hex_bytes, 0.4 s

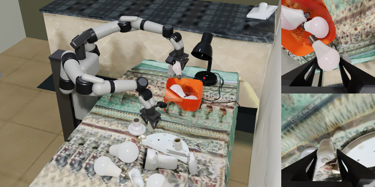R 55 1130 1350, 6 100 5, 67 0 -75, 52. L 229 978 1717, 3 100 5, -76 -1 65, 61. Camera 1169, 0 56 83, 100 0 0

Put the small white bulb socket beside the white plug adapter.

8037F87FE7FD7F9806FFF648D1193F869B196DBC53
